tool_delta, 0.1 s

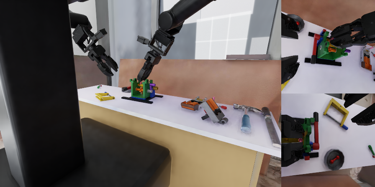R 5 123 820, -45 85 27, 52 1 86, 10. L -150 84 822, 63 77 10, -30 37 -88, 40. Camera 231, 0 25 97, 100 0 0

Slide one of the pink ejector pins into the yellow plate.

R500500501500501500514 L500500500500500500501
